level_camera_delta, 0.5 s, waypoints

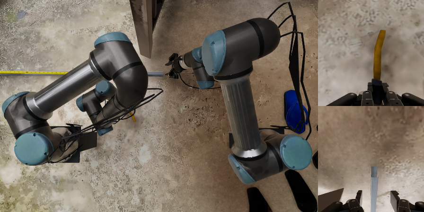R 31 1222 328, -49 87 0, 0 1 -100, 53. L -221 1284 124, 16 97 -19, -78 0 -63, 19. Camera 1352, -1 100 10, 100 1 0

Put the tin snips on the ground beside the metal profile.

R500500500500500500501 L255505534499499500481
